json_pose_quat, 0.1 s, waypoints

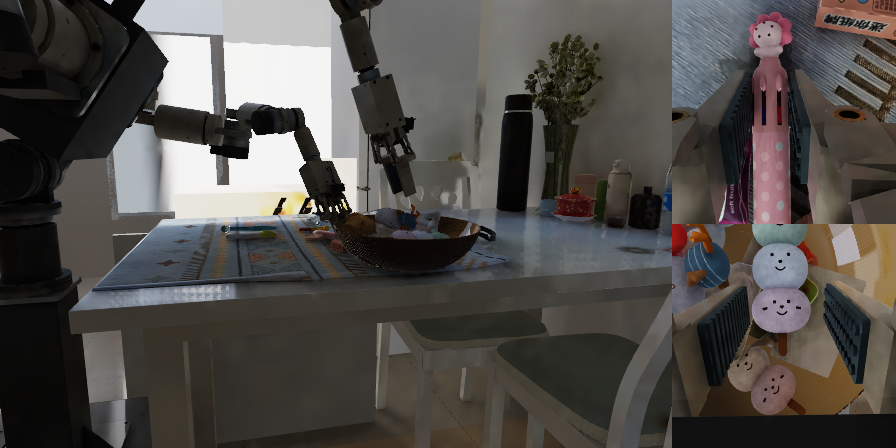R 548 -259 149, 34 3 -94, 9 -100 0, 37. L 509 -4 20, 29 -44 -85, -83 -55 0, 16. Camera 273 -960 214, 22 96 -17, 98 -22 0
{"right": {"position": [0.548, -0.259, 0.149], "rotation": [0.005, -0.984, -0.045, -0.171], "gripper": 0.037}, "left": {"position": [0.509, -0.004, 0.020], "rotation": [0.131, 0.847, -0.456, 0.240], "gripper": 0.016}}

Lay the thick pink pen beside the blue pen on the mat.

{"right": {"rotation": [0.007, -0.984, -0.046, -0.172], "gripper": 0.036}, "left": {"position": [0.509, -0.004, 0.032], "rotation": [0.133, 0.846, -0.461, 0.234], "gripper": 0.009}}
